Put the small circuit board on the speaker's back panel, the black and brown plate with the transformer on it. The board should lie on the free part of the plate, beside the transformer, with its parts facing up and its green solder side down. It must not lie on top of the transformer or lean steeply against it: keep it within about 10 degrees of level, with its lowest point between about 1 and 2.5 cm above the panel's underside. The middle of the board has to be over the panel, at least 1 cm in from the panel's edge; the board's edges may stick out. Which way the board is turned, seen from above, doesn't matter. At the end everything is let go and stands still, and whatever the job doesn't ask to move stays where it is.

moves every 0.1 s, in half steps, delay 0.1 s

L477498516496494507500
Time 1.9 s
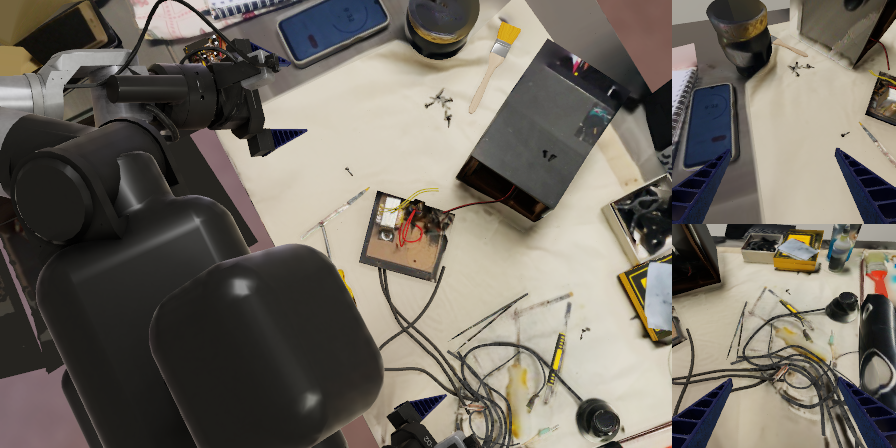C580 R550830240563559551562502421104e456764167 L488828357580556520524501403104e381748325

L452494530493488512500
L422496552488474528500
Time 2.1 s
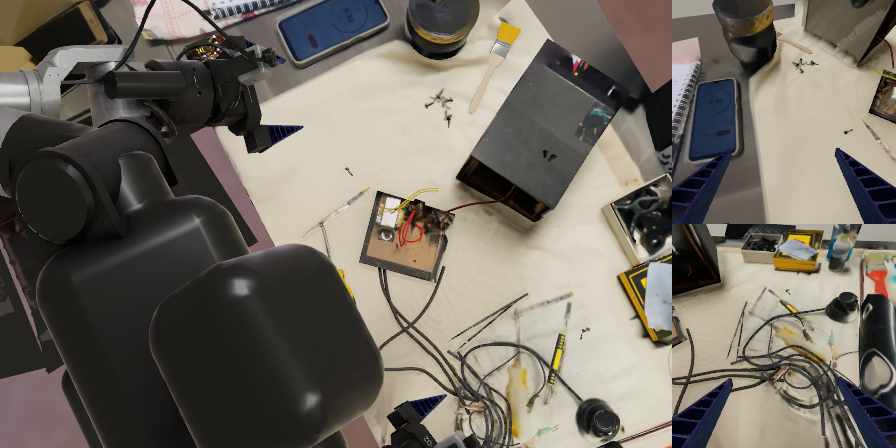C580 R550830240563559551562502421104e456764167 L485828359578559522527499404104e381746325

L400498565481462540500
L397500570480460542500
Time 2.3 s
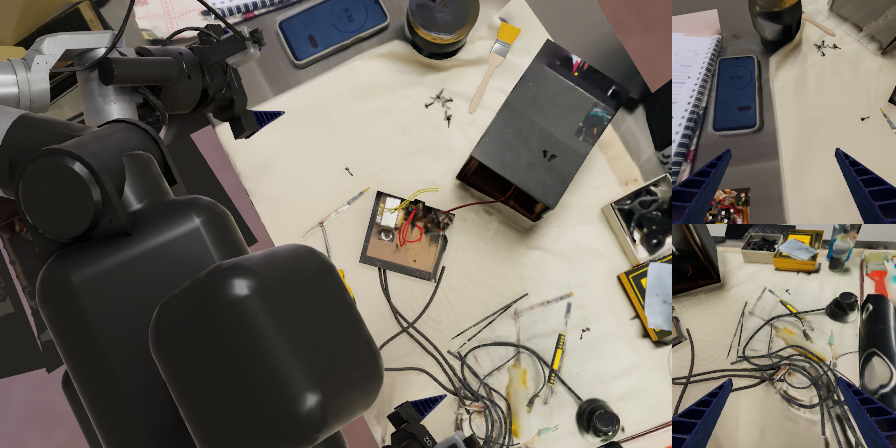C580 R550830240563559551562502421104e456764167 L475829365567570526539497408104e379741326

L397506570480462542500
L419508557486472531500
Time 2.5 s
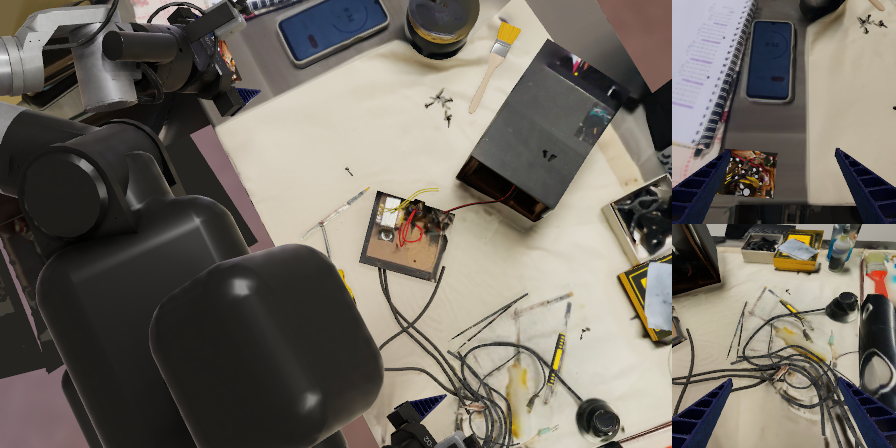C580 R550830240563559551562502421104e456764167 L464829372551581529553497415104e380736329

L436510546493482519500
L464508523497492510500
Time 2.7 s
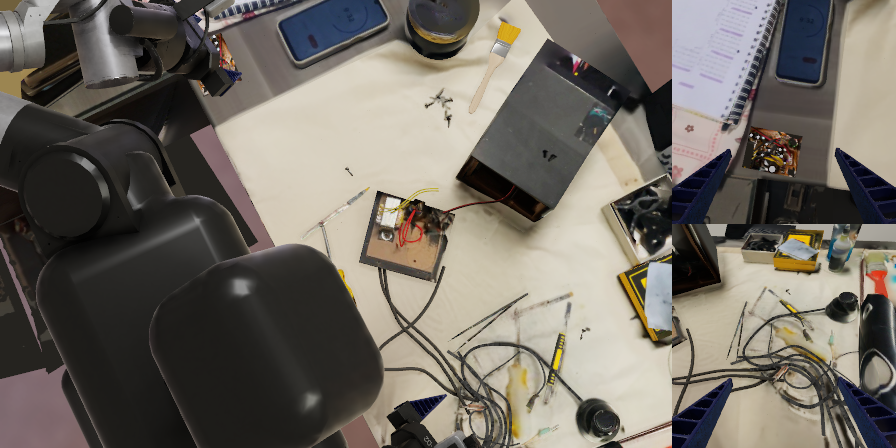C580 R550830240563559551562502421104e456764167 L457830377540587529560499420104e381732333

L485504510
hold
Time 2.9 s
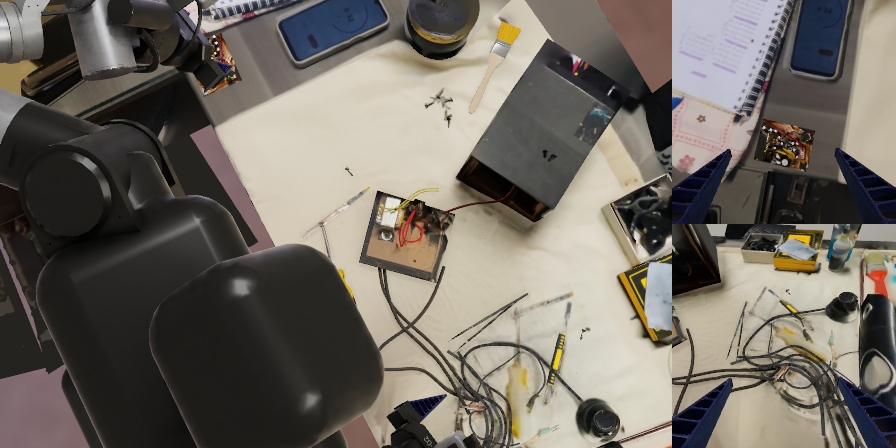C580 R550830240563559551562502421104e456764167 L454831379537588529562500421104e381731334

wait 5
L492520491498512503500
L485540482497526505500
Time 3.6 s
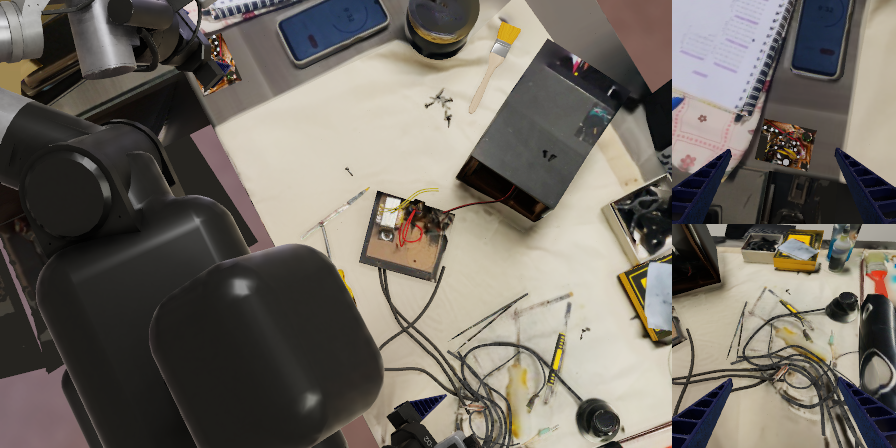C580 R550830240563559551562502421104e456764167 L454831379537588529560500420104e382731335

L485560487494530506500
L488572493496530507500
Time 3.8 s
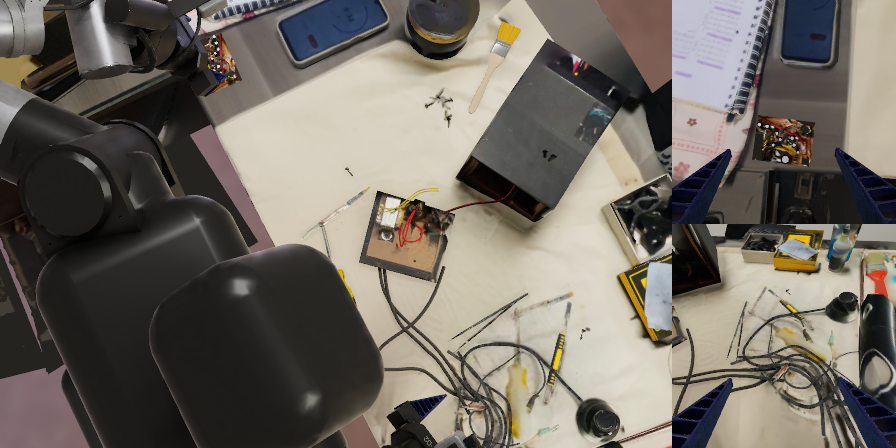C580 R550830240563559551562502421104e456764167 L452836377538589523551500414104e383730338

L496562500498516503500
L498550499
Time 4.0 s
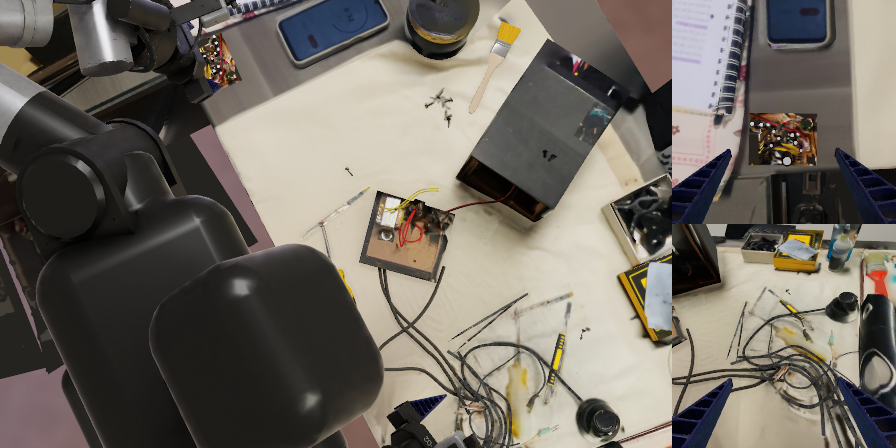C580 R550830240563559551562502421104e456764167 L451843377538590519543500410104e386730343

L502534501
L502524501
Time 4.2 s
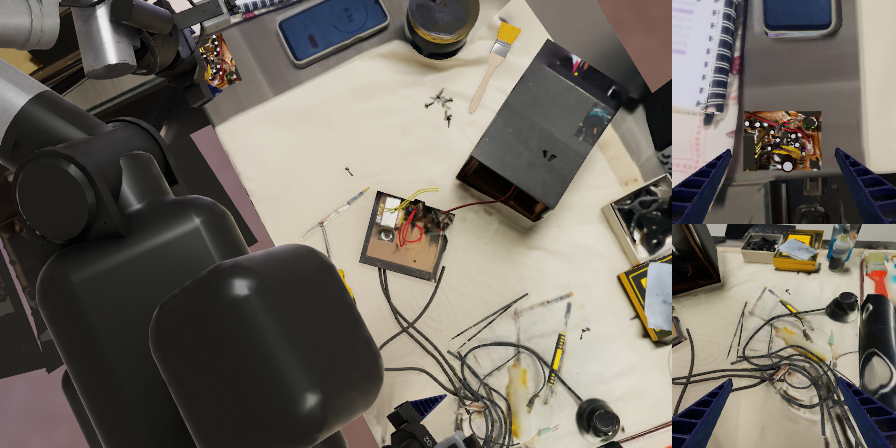C580 R550830240563559551562502421104e456764167 L451848377538591518543500410104e387734344

L503516499
L503512499
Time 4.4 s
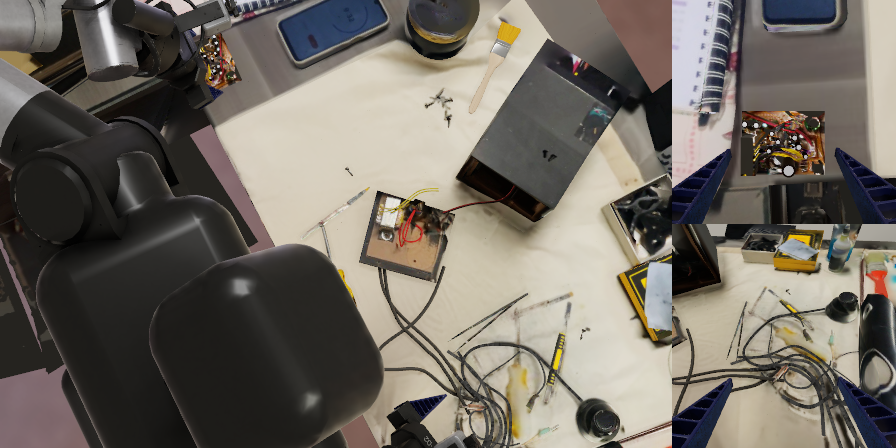C580 R550830240563559551562502421104e456764167 L451850377538591518543500410104e388736344

L502506501
hold
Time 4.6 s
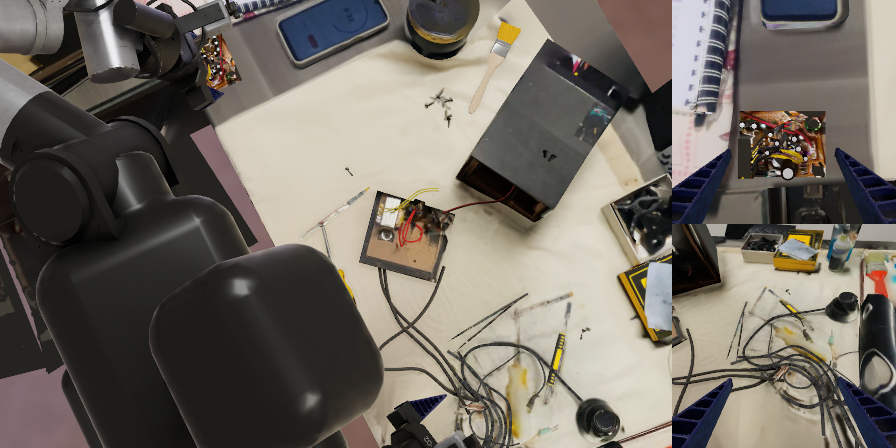C580 R550830240563559551562502421104e456764167 L451851377538591518543500410104e388737344

hold
hold
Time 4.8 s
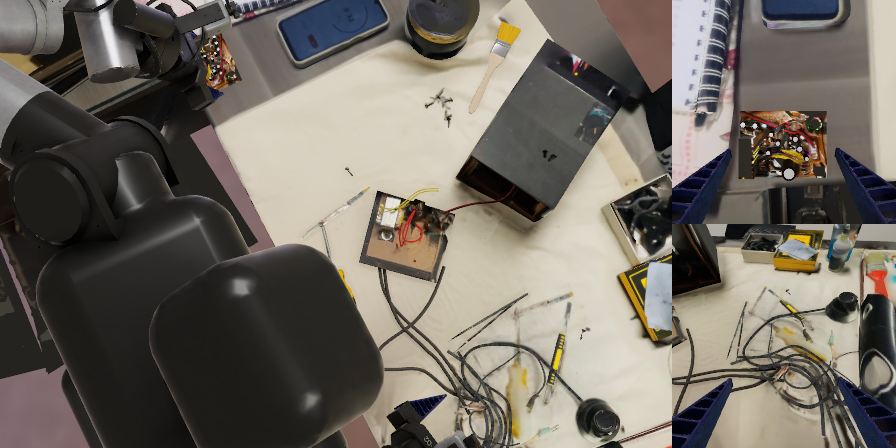C580 R550830240563559551562502421104e456764167 L451851377538591518543500410104e388737344

L503500499501502498460
L501500498500500500460
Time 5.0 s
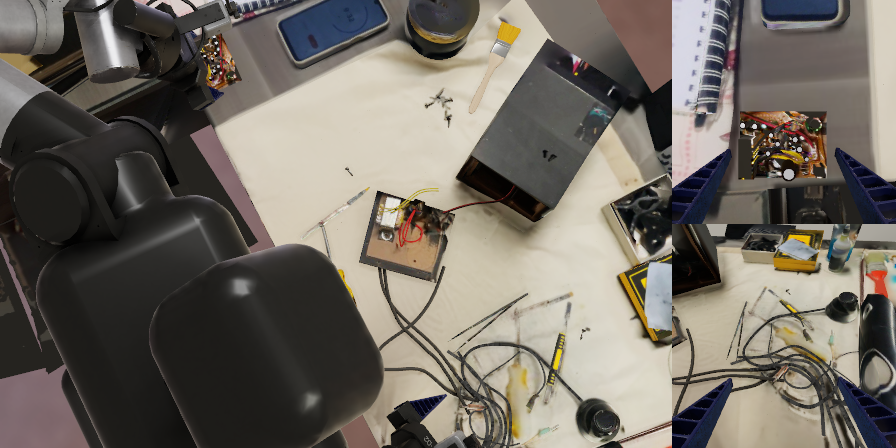C580 R550830240563559551562502421104e456764167 L451851377539591518542500409096e388737344

L500500500500500500460
L498500499500500500460
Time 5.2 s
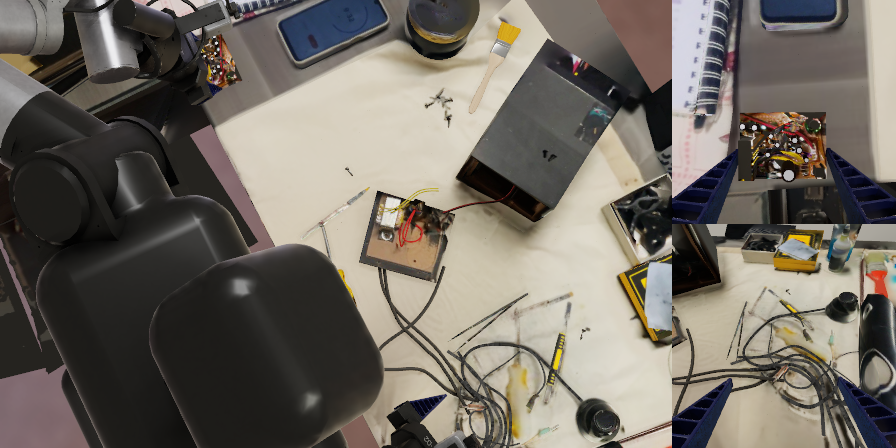C580 R550830240563559551562502421104e456764167 L452851377539590518542500409086e388737344

L498500499500500500460
L500500500500500500460
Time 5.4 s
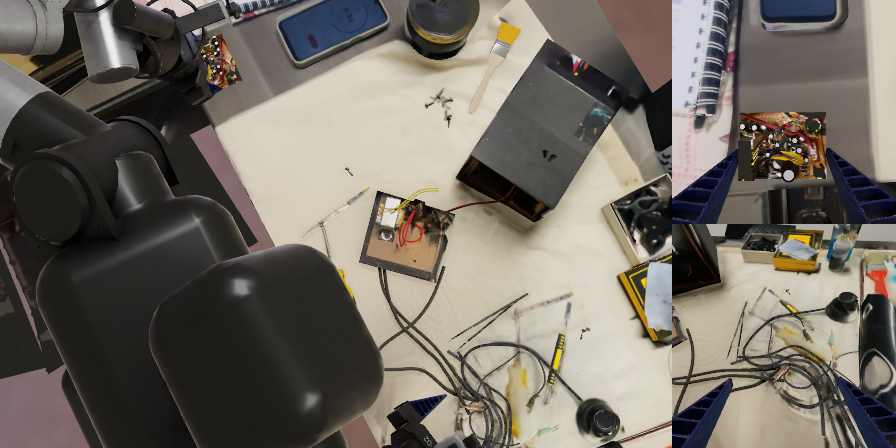C580 R550830240563559551562502421104e456764167 L452851377539590518542500409086e388737344

L500474500
L500446500
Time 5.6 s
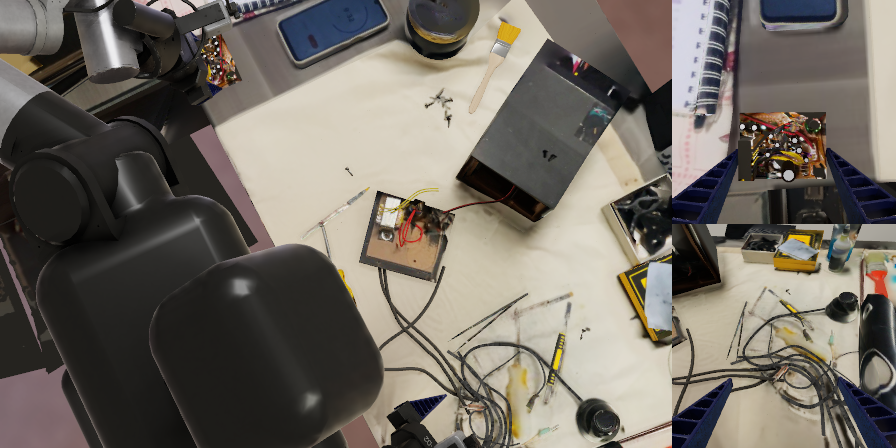C580 R550830240563559551562502421104e456764167 L451851377539590518542500409086e388736344

L510410490
L517386482
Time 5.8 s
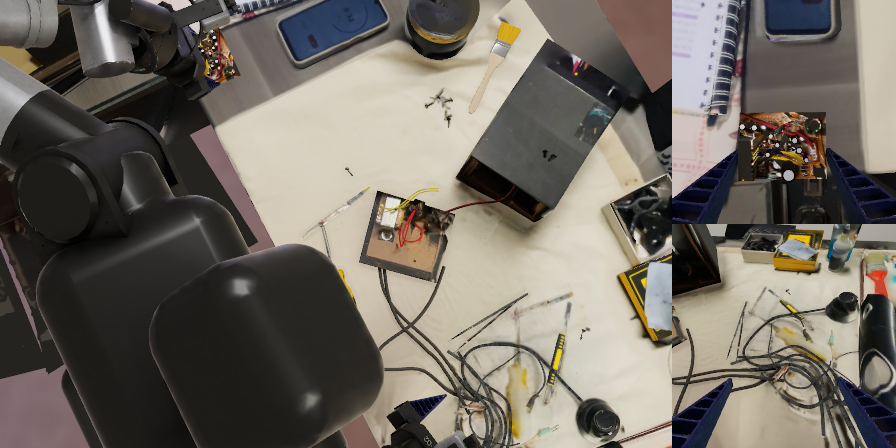C580 R550830240563559551562502421104e456764167 L452844377539590518543500410086e387730344

L546396457500510500490
L568414438502516501490
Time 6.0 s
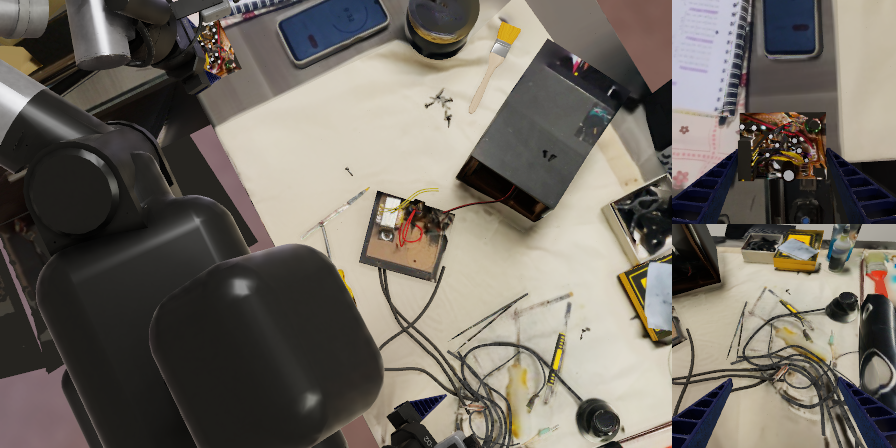C580 R550830240563559551562502421104e456764167 L454832374539591518542500409086e386722343

L590442420501522498490
L598464414499526497490
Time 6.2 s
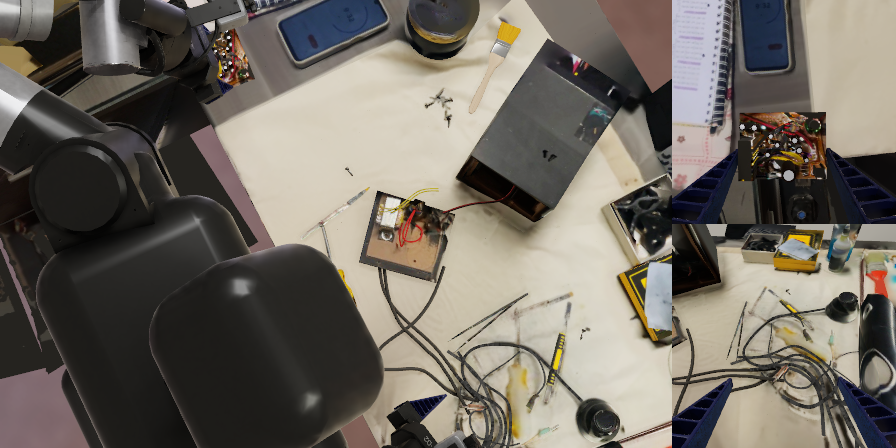C580 R550830240563559551562502421104e456764167 L461825368539591516536501407086e387720343

L603480409498530499490
L604490408500534500490
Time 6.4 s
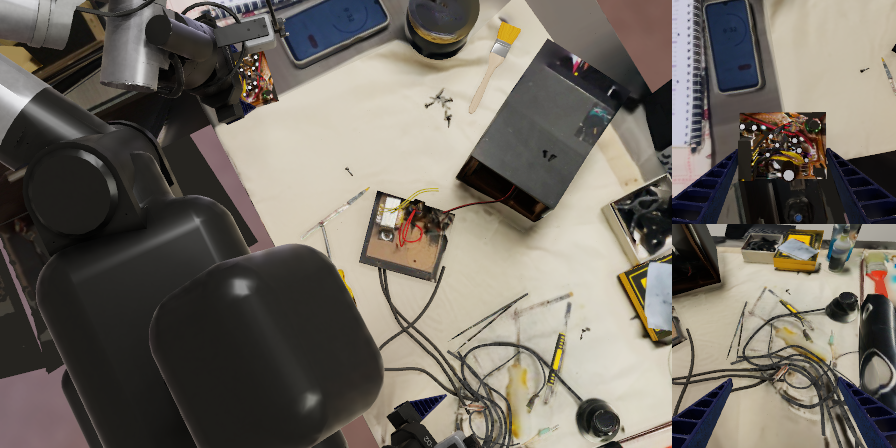C580 R550830240563559551562502421104e456764167 L472822359540591512528500404086e390722348

L604498408501536498490
L600502407499536497490
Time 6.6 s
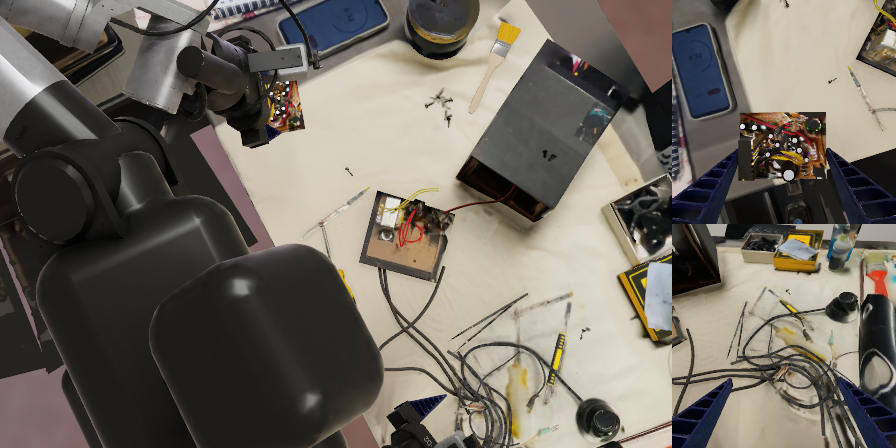C580 R550830240563559551562502421104e456764167 L482822350541591506516500401086e399726357

L600506410501536498490
L610508402501538498490e598664518
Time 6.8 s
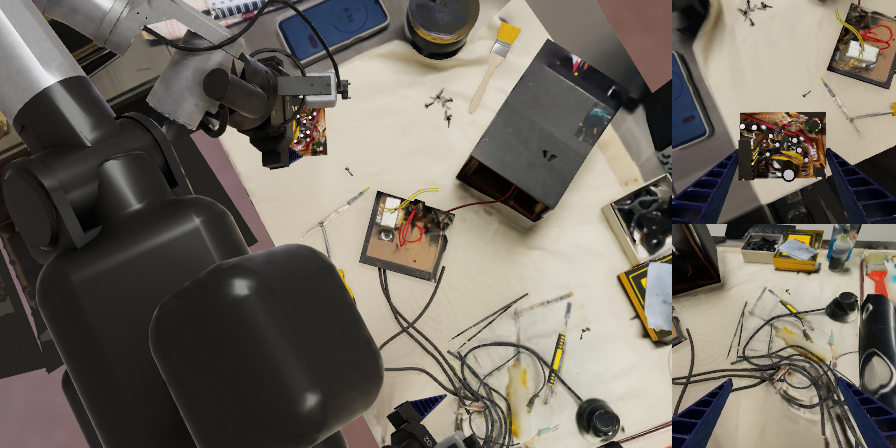C580 R550830240563559551562502421104e456764167 L491823342542591501505500400086e408733363

L617514394501540498490e622662501
L612516403499538497490
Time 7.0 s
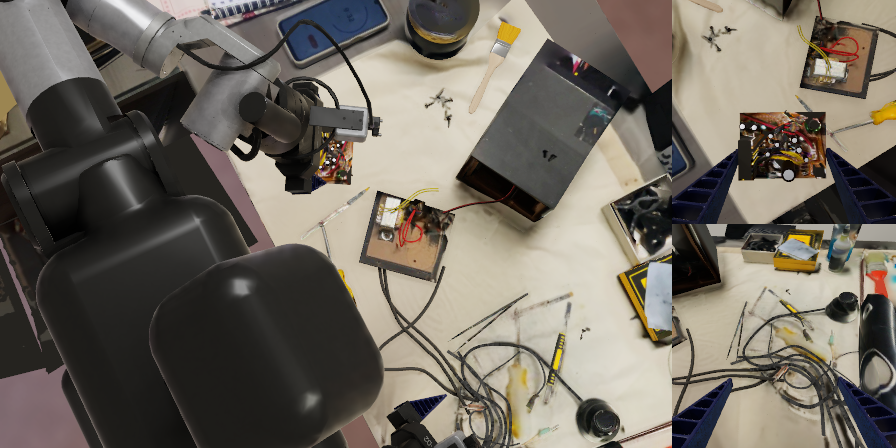C580 R550830240563559551562502421104e456764167 L502824332542591496491500400086e418749364

L600524415501532498490
L596530417500528500490
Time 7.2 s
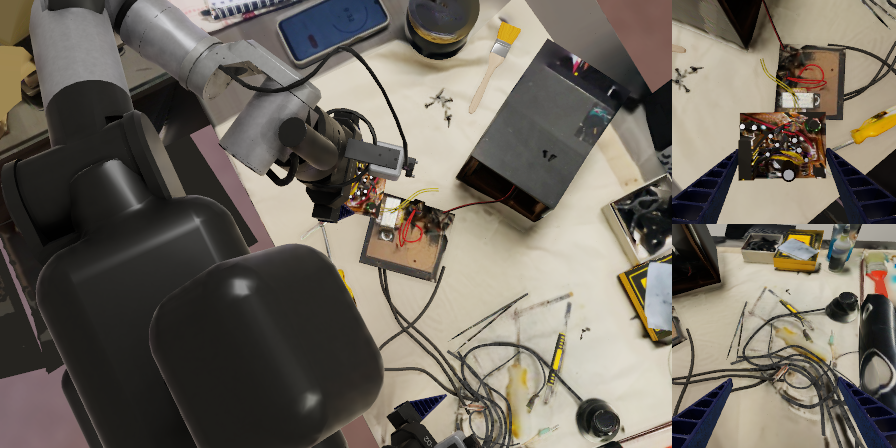C580 R550830240563559551562502421104e456764167 L513826322541591490477500403086e432762363

L593540420500526500490
L590546425500522500490
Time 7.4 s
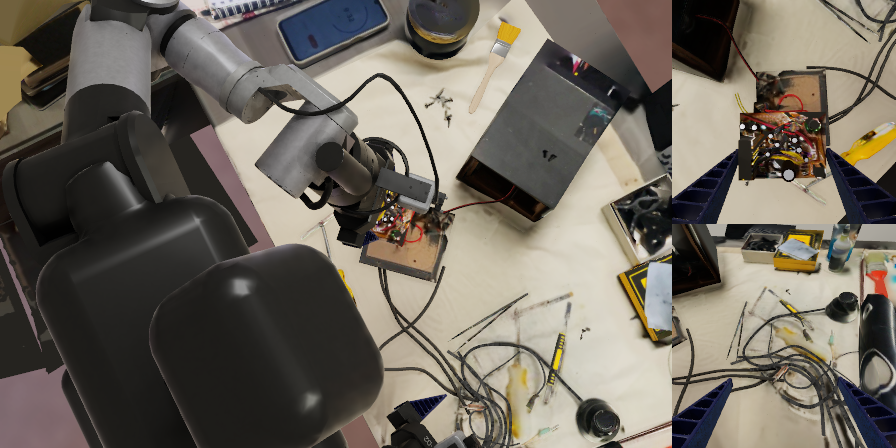C580 R550830240563559551562502421104e456764167 L523830313540590486467500405086e444769359

L565544443500514500490
L548538461500510500490
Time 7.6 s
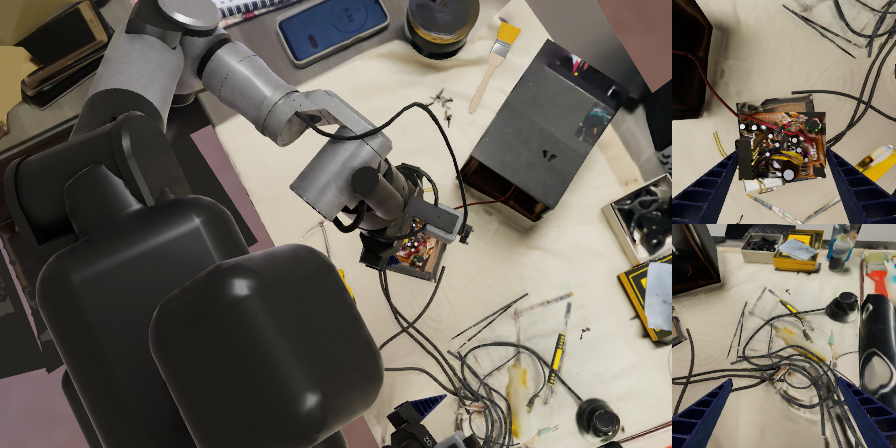C580 R550830240563559551562502421104e456764167 L531834305539590483461500408086e453774354

L522524482
L507506495
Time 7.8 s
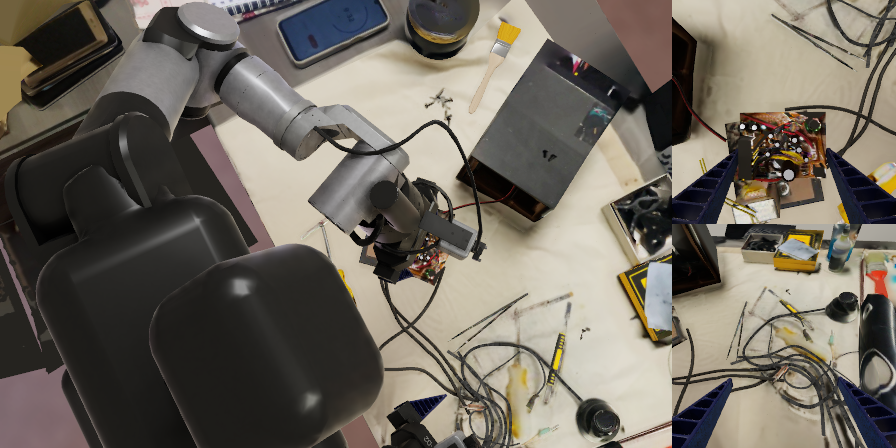C580 R550830240563559551562502421104e456764167 L535838302538591482458500409086e457776352

hold
hold
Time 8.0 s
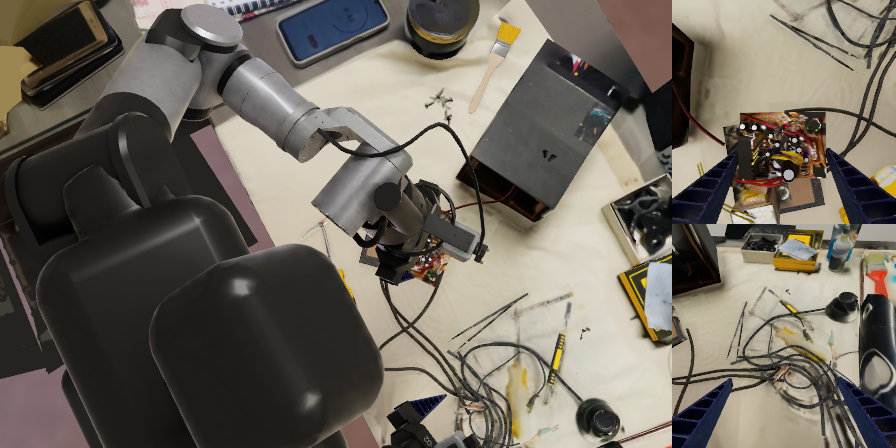C580 R550830240563559551562502421104e456764167 L535838302538591482457500409086e458776351

hold
L501516498
L499536495
L494540494
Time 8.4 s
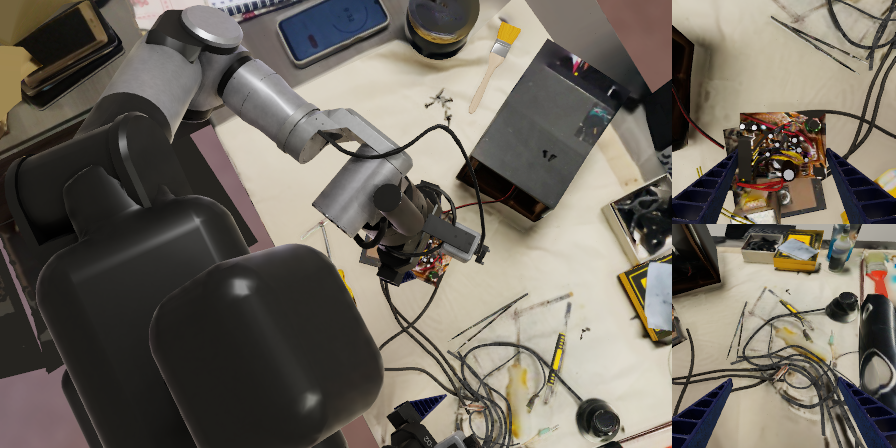C580 R550830240563559551562502421104e456764167 L536840302539590482457500410086e458776350

L497532498
L500520500
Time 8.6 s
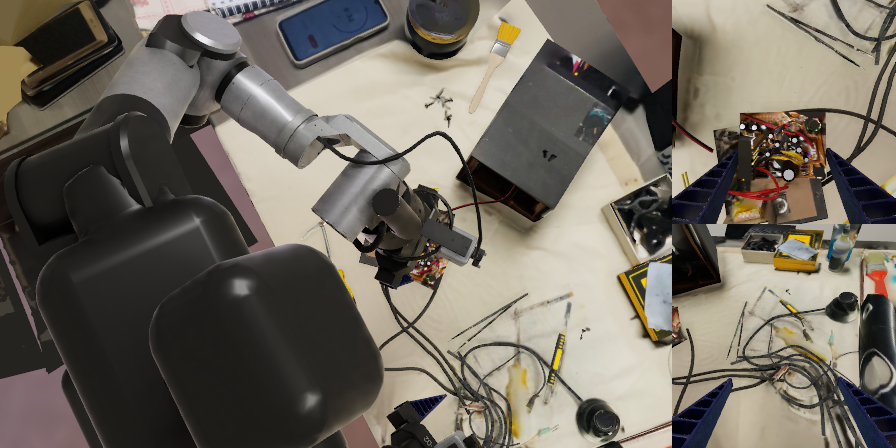C580 R550830240563559551562502421104e456764167 L536844301539590482457500410086e457778349

L497516501
L498508499
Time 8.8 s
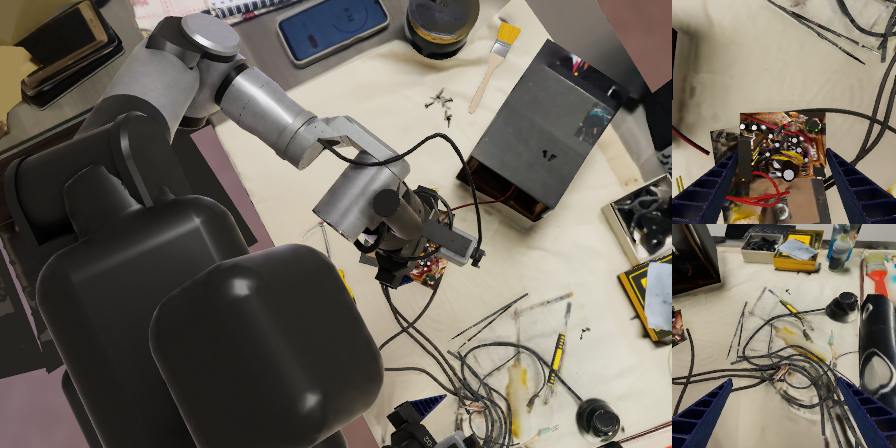C580 R550830240563559551562502421104e456764167 L536846301539590482457500409086e457778349

L498504499
hold
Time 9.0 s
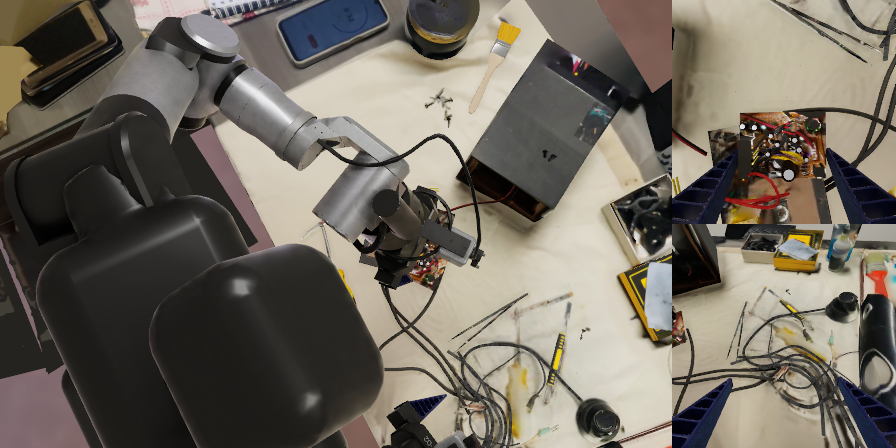C580 R550830240563559551562502421104e456764167 L536847301538591482458500409086e457778349

hold
L498500499500500500517
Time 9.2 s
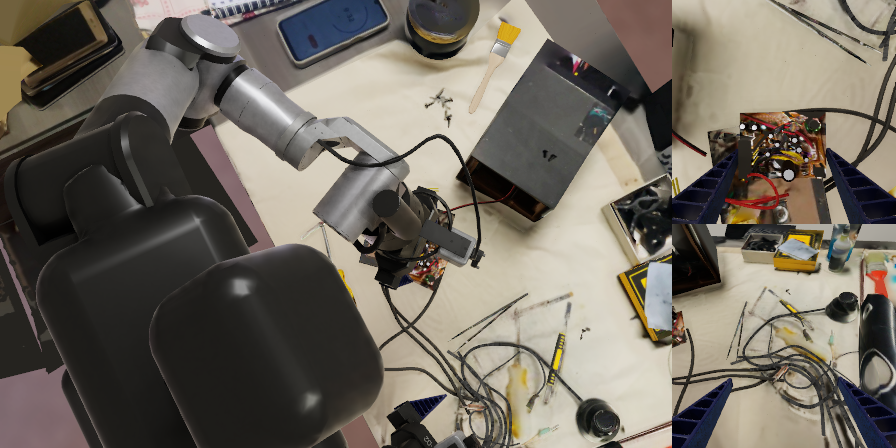C580 R550830240563559551562502421104e456764167 L536847301539590482458500409086e457778349

L500500500500500500517
L500500500500500500514
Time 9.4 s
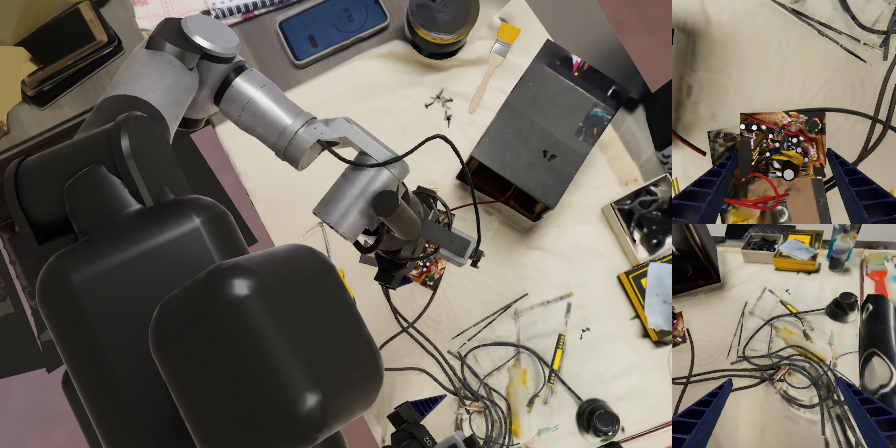C580 R550830240563559551562502421104e456764167 L535847301539590482458500409093e457778349

hold
hold
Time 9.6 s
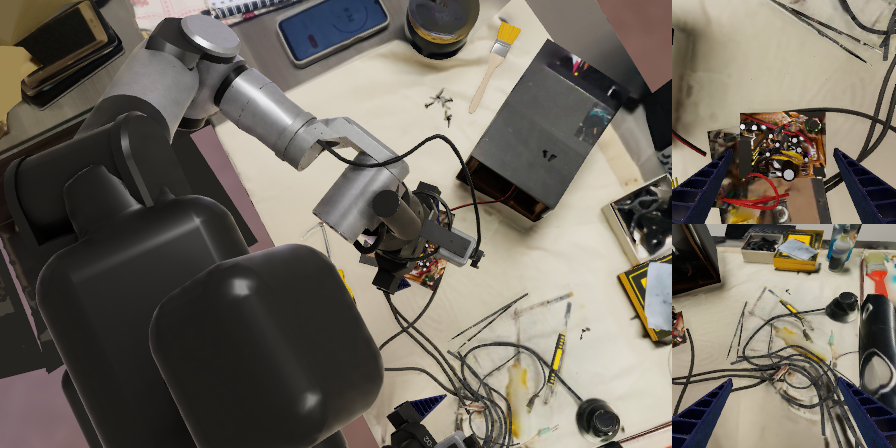C580 R550830240563559551562502421104e456764167 L536847301539590482458500409101e457778349

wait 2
L497480501
L497458501
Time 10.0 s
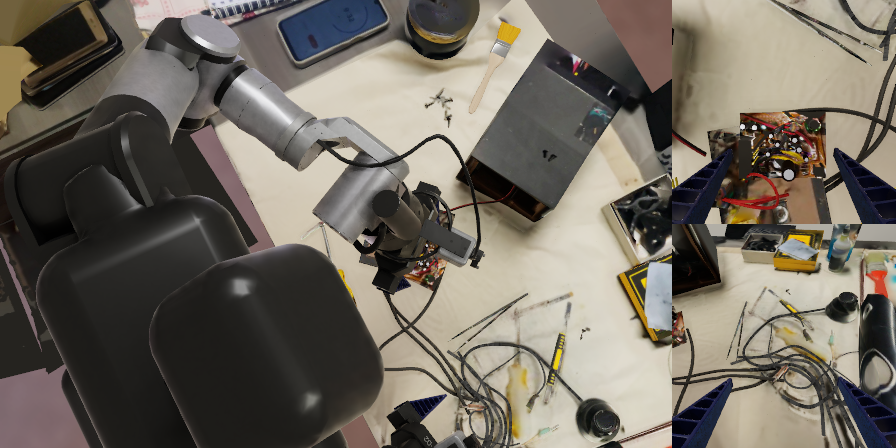C580 R550830240563559551562502421104e456764167 L535846301538591482457500410101e457778349

L492430507
L483416509
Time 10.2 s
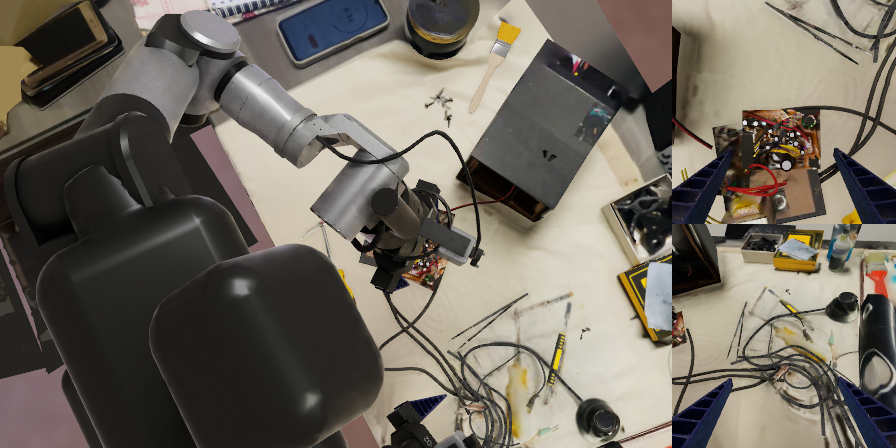C580 R550830240563559551562502421104e456764167 L534841301538591482458500409101e457777350

L482428511
L483444509
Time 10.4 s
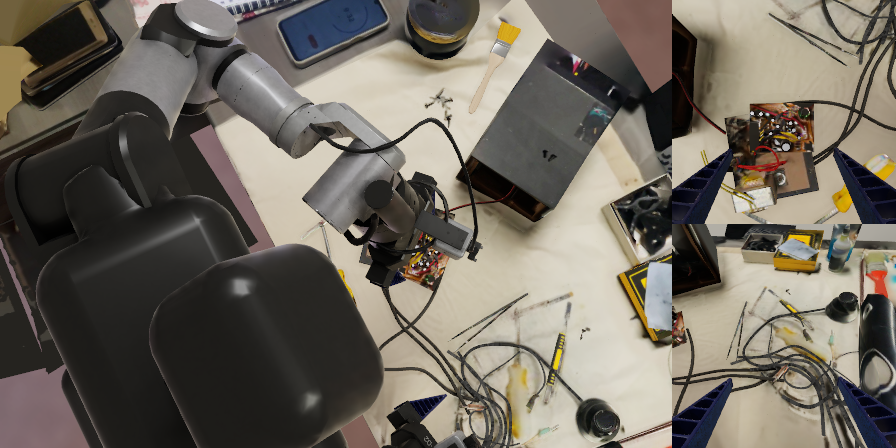C580 R550830240563559551562502421104e456764167 L532833302538591482458500409101e457774353

L490470506
L499488502
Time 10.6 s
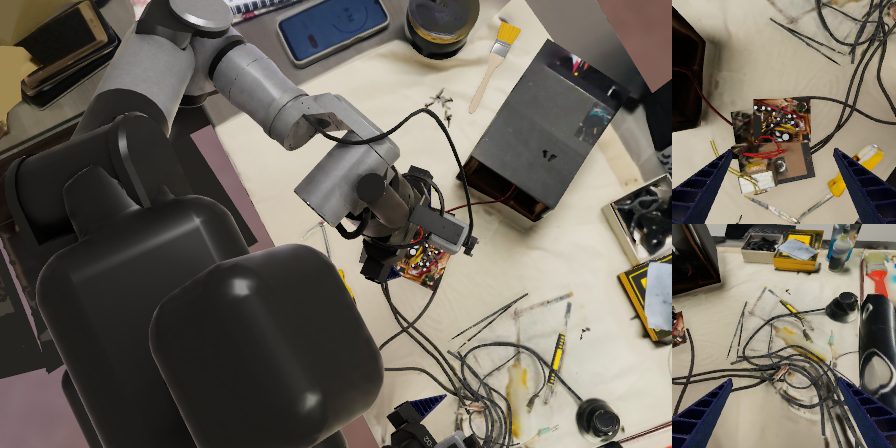C580 R550830240563559551562502421104e456764167 L531829303538591482457500410101e456773355

hold
hold
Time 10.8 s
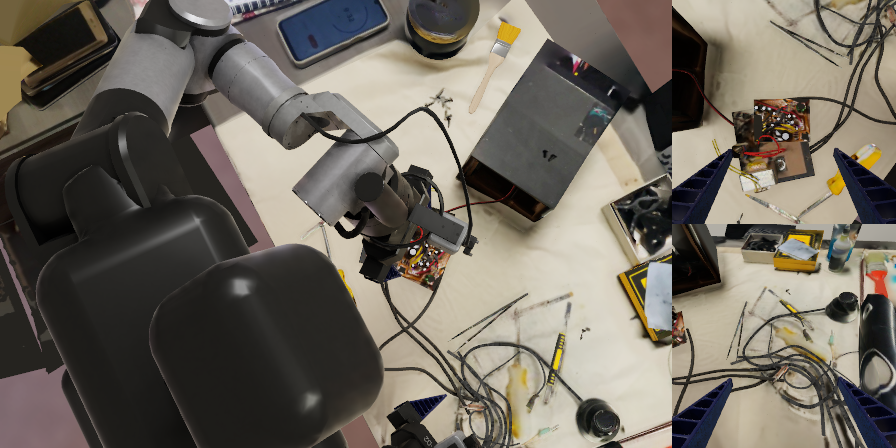C580 R550830240563559551562502421104e456764167 L531828303539590482457500410101e456772355

hold
hold
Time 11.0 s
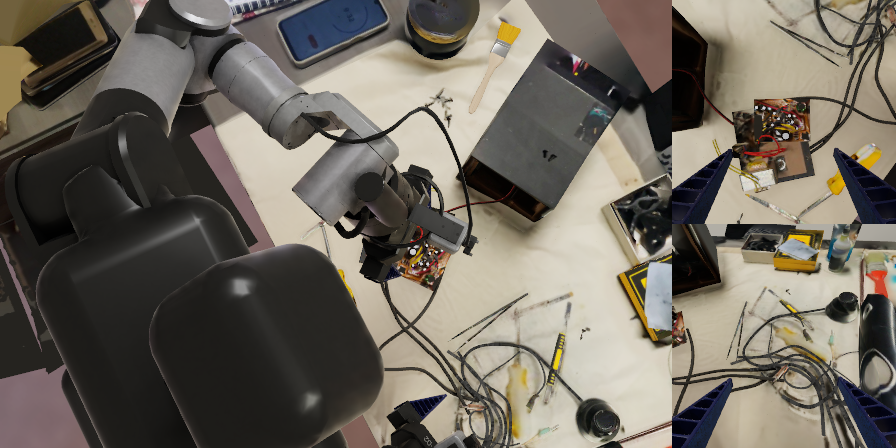C580 R550830240563559551562502421104e456764167 L531828303538590482457500410101e456772355

hold
hold
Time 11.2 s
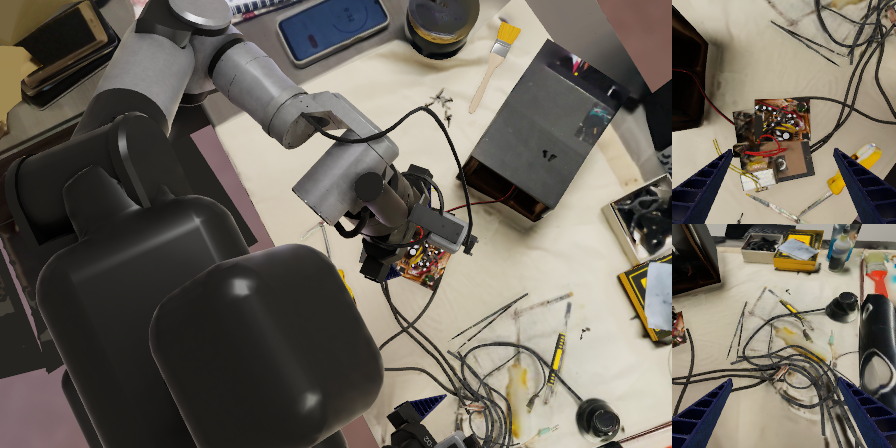C580 R550830240563559551562502421104e456764167 L531828303539590482457500410101e456772355

hold
hold
